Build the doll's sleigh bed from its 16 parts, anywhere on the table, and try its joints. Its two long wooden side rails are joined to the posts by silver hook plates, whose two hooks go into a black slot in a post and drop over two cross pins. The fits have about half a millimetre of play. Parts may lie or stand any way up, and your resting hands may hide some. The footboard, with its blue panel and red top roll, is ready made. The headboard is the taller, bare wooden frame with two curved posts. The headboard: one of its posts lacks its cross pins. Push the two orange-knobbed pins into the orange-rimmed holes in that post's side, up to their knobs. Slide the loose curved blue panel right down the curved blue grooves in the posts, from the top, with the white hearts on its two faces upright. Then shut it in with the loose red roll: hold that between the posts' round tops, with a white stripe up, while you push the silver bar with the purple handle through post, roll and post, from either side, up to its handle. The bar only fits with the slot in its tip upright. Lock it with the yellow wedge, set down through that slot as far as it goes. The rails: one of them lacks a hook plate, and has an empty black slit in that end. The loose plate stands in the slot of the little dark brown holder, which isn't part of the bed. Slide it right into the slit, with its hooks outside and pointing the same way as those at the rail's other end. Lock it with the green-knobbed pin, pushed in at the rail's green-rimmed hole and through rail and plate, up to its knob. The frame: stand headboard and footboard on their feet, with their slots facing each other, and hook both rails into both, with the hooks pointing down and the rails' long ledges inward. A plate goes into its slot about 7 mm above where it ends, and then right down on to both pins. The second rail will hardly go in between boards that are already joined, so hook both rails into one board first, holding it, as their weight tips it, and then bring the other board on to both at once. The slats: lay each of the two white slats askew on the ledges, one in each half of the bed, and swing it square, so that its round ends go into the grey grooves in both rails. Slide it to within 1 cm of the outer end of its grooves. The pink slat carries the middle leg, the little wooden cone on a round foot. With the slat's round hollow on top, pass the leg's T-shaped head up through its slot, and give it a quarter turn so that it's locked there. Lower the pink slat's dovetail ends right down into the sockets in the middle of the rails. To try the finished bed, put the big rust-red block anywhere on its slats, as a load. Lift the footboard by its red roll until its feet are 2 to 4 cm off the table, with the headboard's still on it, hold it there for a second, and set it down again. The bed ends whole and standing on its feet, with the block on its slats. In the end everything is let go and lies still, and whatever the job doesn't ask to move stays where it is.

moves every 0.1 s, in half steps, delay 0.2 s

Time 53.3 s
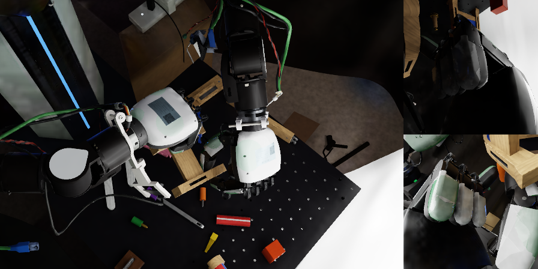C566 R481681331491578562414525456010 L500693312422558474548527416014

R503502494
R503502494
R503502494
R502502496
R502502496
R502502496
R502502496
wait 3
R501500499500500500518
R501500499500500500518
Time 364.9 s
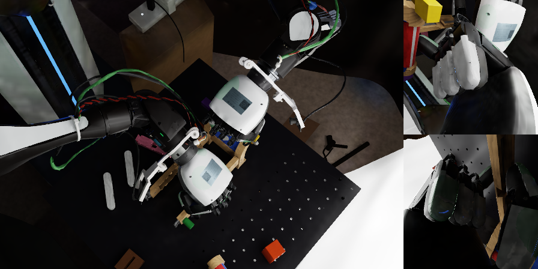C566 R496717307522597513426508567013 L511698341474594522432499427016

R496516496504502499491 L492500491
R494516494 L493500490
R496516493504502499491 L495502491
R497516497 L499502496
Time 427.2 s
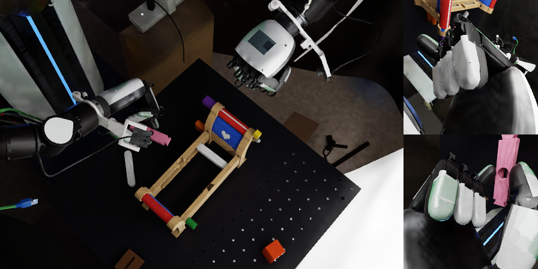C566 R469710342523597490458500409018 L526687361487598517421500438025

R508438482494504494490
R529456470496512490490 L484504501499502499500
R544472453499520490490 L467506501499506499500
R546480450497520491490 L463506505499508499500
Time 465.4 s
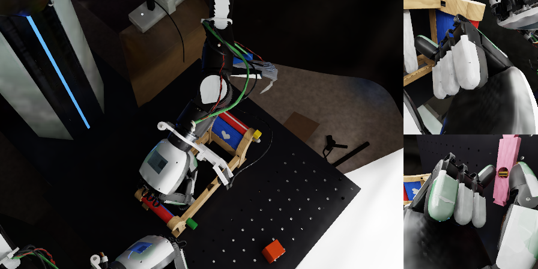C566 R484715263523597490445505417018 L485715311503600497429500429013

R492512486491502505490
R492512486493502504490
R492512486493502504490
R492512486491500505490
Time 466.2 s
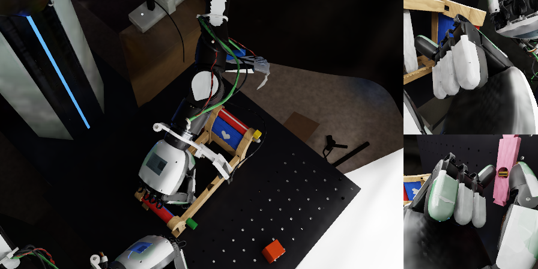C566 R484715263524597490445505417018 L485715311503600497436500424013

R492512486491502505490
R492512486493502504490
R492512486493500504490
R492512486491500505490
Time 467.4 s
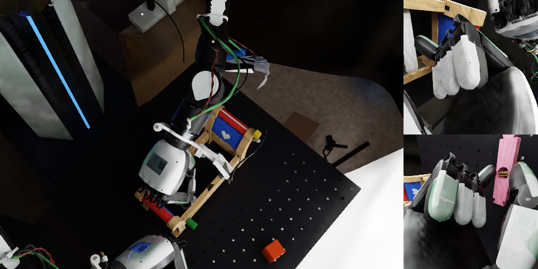C566 R484715263524597490445505417018 L485715311503600498436500423013

R493512487493502504490 L501500499500500500496
R493512487491502505490 L500494494497500500495
R492512486491502505490 L500492494
R492512486491502505490 L499494496
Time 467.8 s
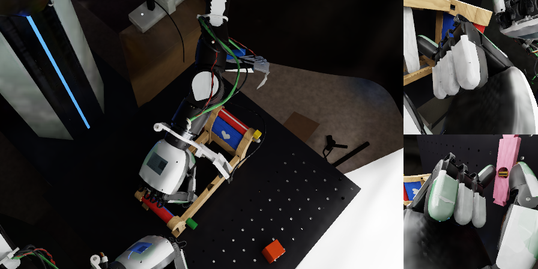C566 R484715263524597490445505417018 L485717312503600499436501423016

R492512486491502505490 L502496496
R492512486491500505490
R492512486491500505490 L500500497498500507500
R493512487493500504490 L500500497497500514500
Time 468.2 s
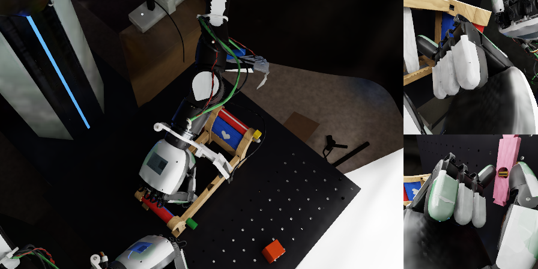C566 R484715263523597490445505417018 L485716312503600498436500423016

R493512487494502506490 L499500499495502521500
R493512487493502507490 L497500497497502525500
R493512487491502505490 L496502496497502528500
R492512486491502505490 L497502491495502527500
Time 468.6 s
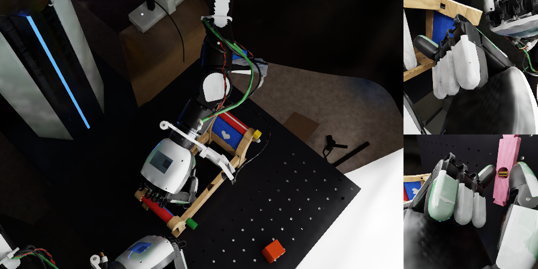C566 R484715263524597490445505417018 L484715311491599495436490424016

R492512486491500505490 L496504493495504521500
R492512486491500505490 L494506494494504517500
R493512487493500504490 L494504497498502510500
R493512487493502504490 L497506500
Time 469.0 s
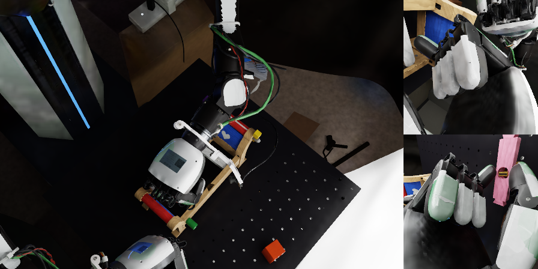C566 R484715263523597490445505417018 L484714309475596491437477426016

R493512487491502505490 L497504500
R492512486491502505490
R492512486491502505490
R492512486491502505490
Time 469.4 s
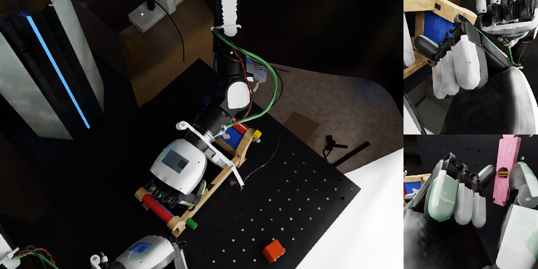C566 R484715263524597490445505417018 L484714309472596491438475426016

R492512486491502505490
R492512486491502505490
R492512486493500507490
R492512486493500507490
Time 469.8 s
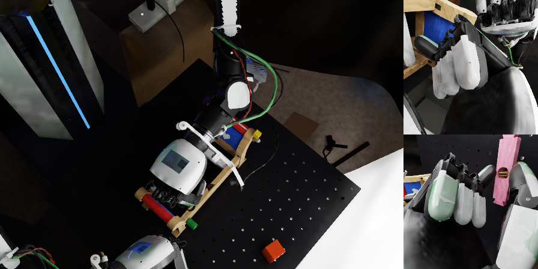C566 R484715263524597490445505417018 L484715309472596491438475426016

R493512487493502504490
R493512487493502504490
R492512486491502505490
R492512486491502505490
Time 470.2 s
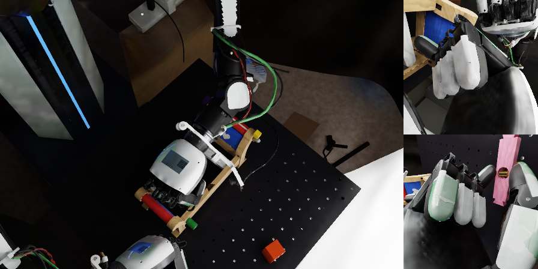C566 R484715263523597490445505417018 L483715309472596491438475426016

R492512486491502505490
R492512486491500505490 L506498494
R492512486491500505490 L512496489
R493512487491500505490 L512496486
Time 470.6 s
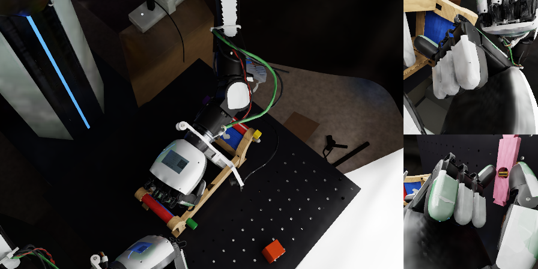C566 R484715263524597490445505417018 L483715309472595491438475426016

R493512487491502505490 L510496488
R493512487491502505490 L507496487
R492512486491502505490 L509496486
R496496493497500503490 L507496487
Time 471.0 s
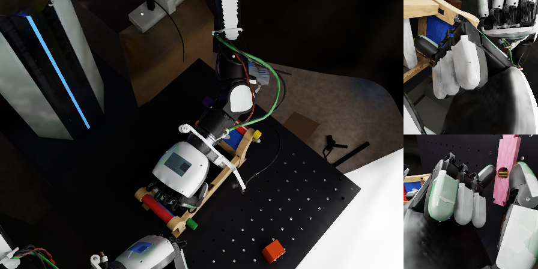C566 R484715263524597490445505417018 L484715308470595493437475426016

R501480499501500499490 L506496492
R503470500 L511480500
R503458500 L514462506
R511446506 L527444513501496499500
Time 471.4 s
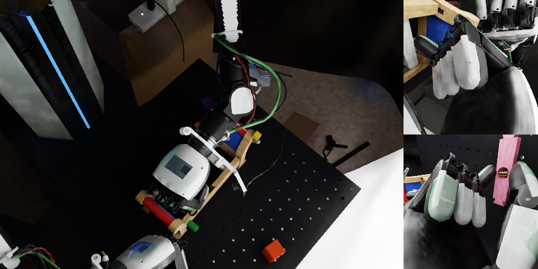C566 R484715263522597490444504417018 L485715307471595493437475426016

R518436510499502493490 L536436521504494499500
R522428520499504490490 L553442532507490499500
R523426530499506490490 L560448542511486500500
R521434530499506490490 L560460542513486499500
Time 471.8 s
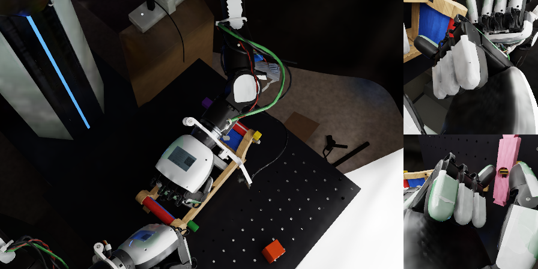C566 R485710268519598491445503417018 L487707311470595497438478425015

R522438537497504489490 L560460545511486497500
R522440543496506490490 L558460549513486499500
R523442547497506491490 L555460549514488500500
R524450557497506489490 L558460552514486500500
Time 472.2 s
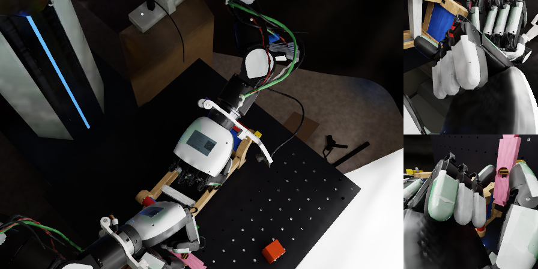C566 R488703277520598491443504418018 L496701319470595505444487418015

R525458564497504489490 L558458552513486499500
R521468568497504491490 L557460551513486499500
R514474567497504494490 L554464548513486499500
R507482565497504494490 L553468547513486499500
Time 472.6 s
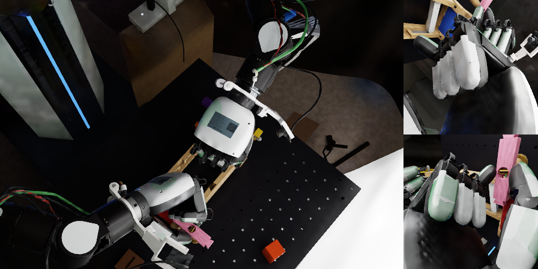C566 R492698289521597489440504420018 L505695329468594514451497413015

R503484564497504494490 L550472546511486500500
R500488566 L542478538508488500500
R501490568 L535484531507490499500
R501492568497502497490 L528486526507490499500
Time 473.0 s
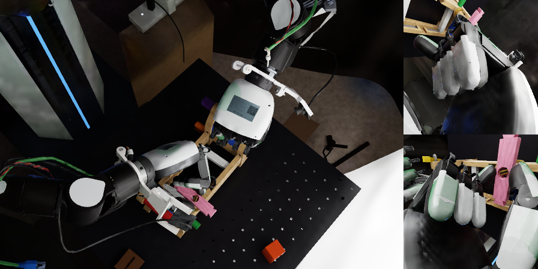C566 R493698303521597488438503422018 L512691337467592521458506409015

R503498561 L515488516503494500500
R506500552497502494490 L508492506
R506498536499500493490 L506496503
R505506514 L504496502
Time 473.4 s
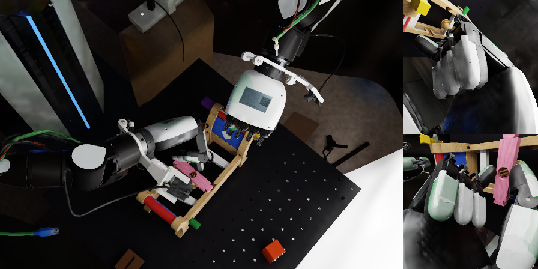C566 R492700316519597487437502423018 L516689341466591524463510408015

R506512497499502496490 L501496501
R506514489 L501496501
R509504486
R509500486
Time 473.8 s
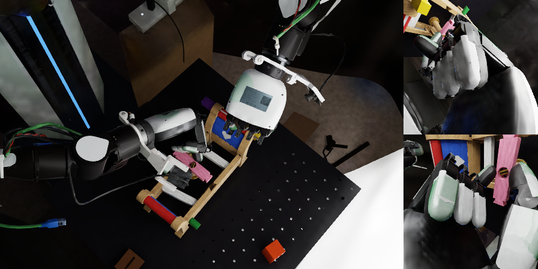C566 R492705321520597487437503422018 L517689342466591523463510408015

R512498486497504494490
R509500486497504497490
R507502487
R509500486
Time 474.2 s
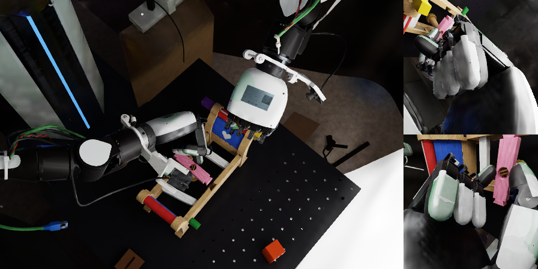C566 R492708320520597487437503423018 L517688342466591523463510408015

R509498486497502494490
R510492485497502494490
R509486486
R509484486
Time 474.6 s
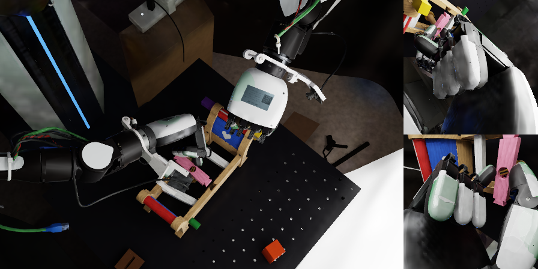C566 R491710321520597487437502423018 L517688342466591523463510408015

R510484488
R510484488
R507486487
R504490490
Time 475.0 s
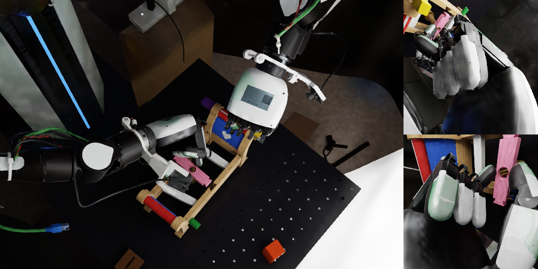C566 R492710320520597487437502423018 L517688342466591523463510408015

R503496494
R502498496
hold
hold
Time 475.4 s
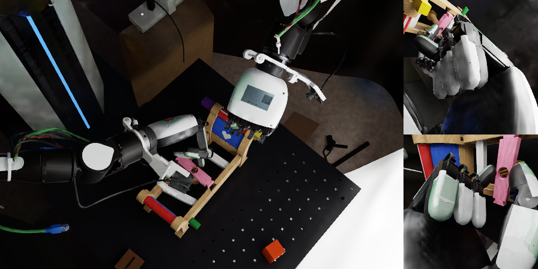C566 R493709319521597486436503423018 L517688342466591523463510408015

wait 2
R498480504 L507502502498496504524
R497462506 L511502503496490510524
R501444504 L513502502494484517517
R503438503 L514504503492478521511
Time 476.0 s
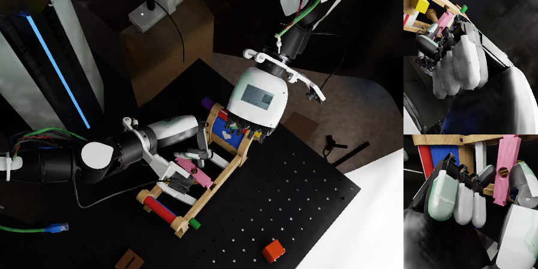C566 R492707319520597486436502423018 L517688341464591521463507407021

R503430500 L516502502491476525507
R503424497 L514500503492474527506
R509420495 L517500503492474527505
R516420490 L516500502491474528500
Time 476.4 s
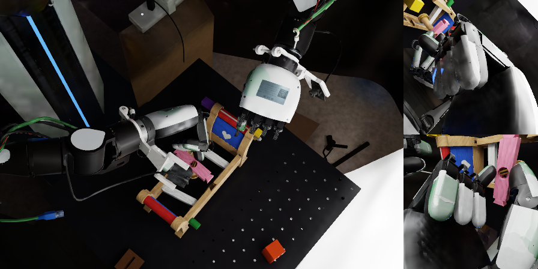C566 R492697319520597486435502424018 L517686340447584509476495403031

R527424496 L514500503491474528500
R535426502 L514500503494474528500
R542428504 L510500502494476528500
R544428508 L506498497494476528500
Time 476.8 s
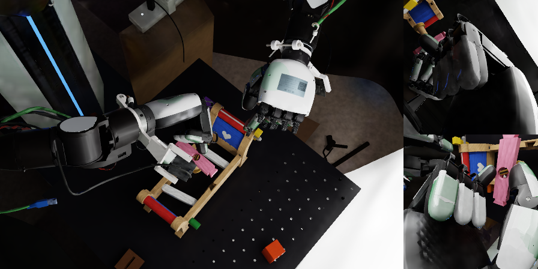C566 R494683317520597486435502424018 L519684339430571492495483402032

R548438512 L504498499495476530500
R551448515 L506498500494476528500
R555458520 L504498499494476528500
R557464523 L504498499495476530500
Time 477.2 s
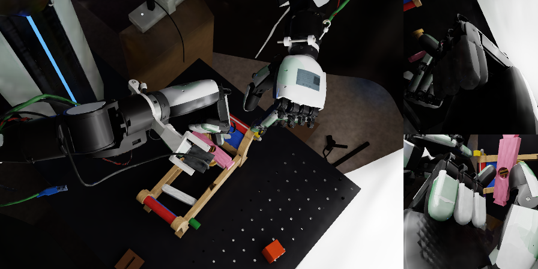C566 R502671317521597486435503424018 L521681337420554474516478404032

R559466524 L504498499495478530500
R557468525 L503496497495478530500
R553470524 L503498497495478530500
R548472524 L502496496494478531500
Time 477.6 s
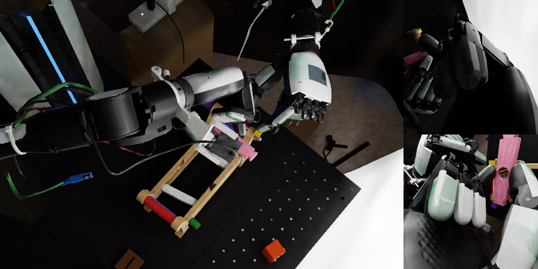C566 R511665319521597486435503424018 L522678335416534457537477410032

R531482518 L502498496494478531500
R515492513 L499498496494478531500
R504500510 L497496494492480530500
R503500506 L494494494492480530500
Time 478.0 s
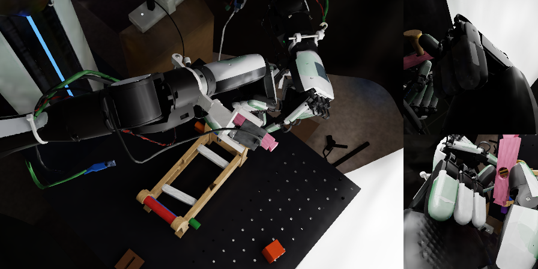C566 R518661321522597486435503424018 L524675333420513441556481419032

R501500504 L496494493492480530500
L496492493492480532500
L492496491494482528500
L488498490495484524500
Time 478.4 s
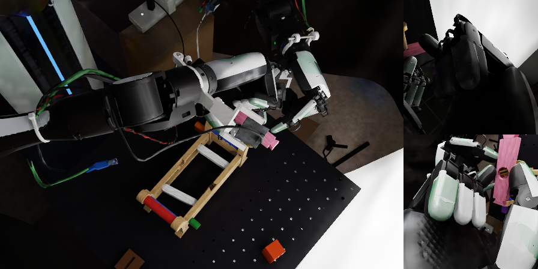C566 R518661321521597486436503423018 L525673332430492429571490431032

L481496483495492515500
L476494478497498508500
L479494478498498504500
L479494478
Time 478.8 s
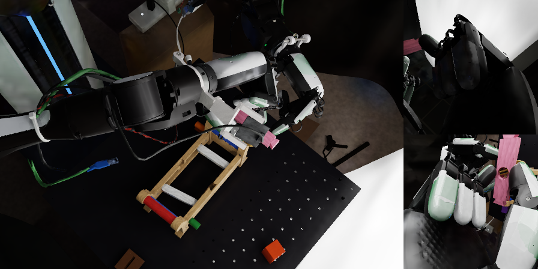C566 R518661322521597486436503423018 L524672330439482423579498439032

L481496483
L483498485
L486498486
L486498486
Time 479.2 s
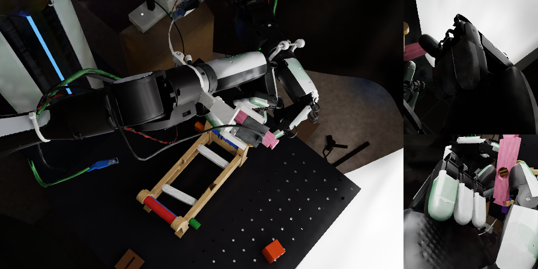C566 R518661322521597486436503423018 L522671326440481422580498439032

L485496487
L489498491
L493500496
L497502497
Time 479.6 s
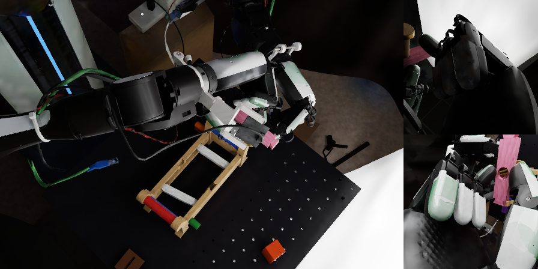C566 R518661322521597486436503423018 L520670324440480422579498439032

hold
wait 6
L496498496500502503500
L492496491
L490496490
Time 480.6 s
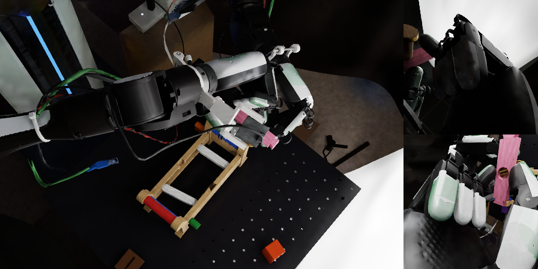C566 R518661322521597486436503423018 L519671324440480423579499439032

L493498496500500500475
L496500498500500500475
L497500500500500500482
L500500500499500499494
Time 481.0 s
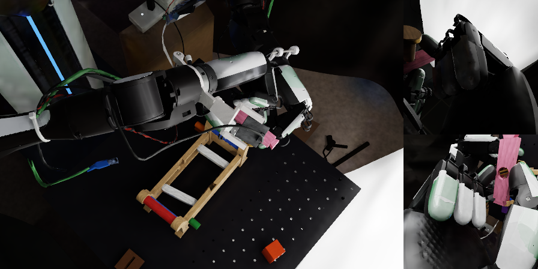C566 R518661322521597486436503423018 L518670322440480423579499439023

hold
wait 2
L503498500500508500500
L503496500499514499500
L506500500500518497500
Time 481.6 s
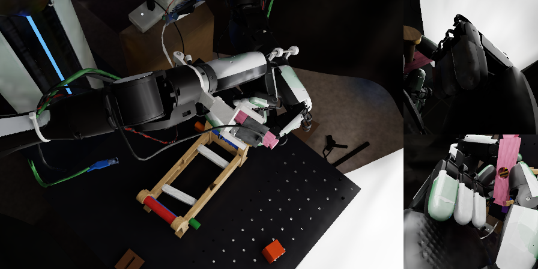C566 R518661322521597486436503423018 L518670322439479424578499438013

L506500497499522499500
L506500497499524496500
L507500496499524496500
L507500496499524496500
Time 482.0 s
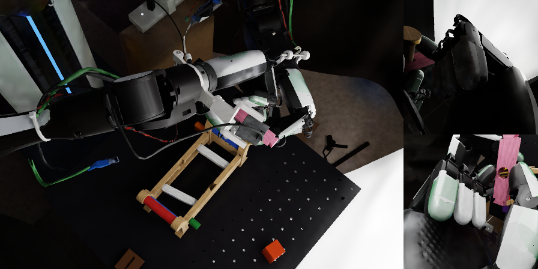C566 R518661322521597486436503423018 L518670323429478433568500427013

L506500494499524496500
L506500494497520497500
L504502496499516499500
L503502497499508499500
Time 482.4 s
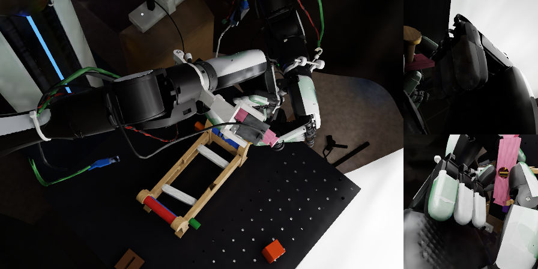C566 R518661322521597486436503423018 L518670323418479447555499416013

L503500497
hold
hold
hold
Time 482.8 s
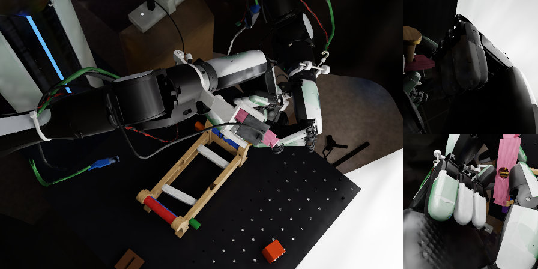C566 R518661322521597486436503423018 L518670323415478451550499414013

L499498499500500500528
L500498500500500500528
L500500500500500500520
L503502500500500500512
L500502500500500500508
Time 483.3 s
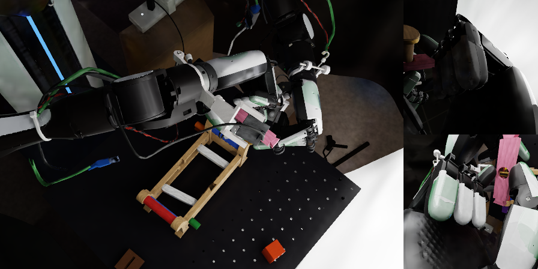C566 R518661322521597486436503423018 L518670323415478451550498413025

L500502500500500500506
L500502500500500500505
hold
hold
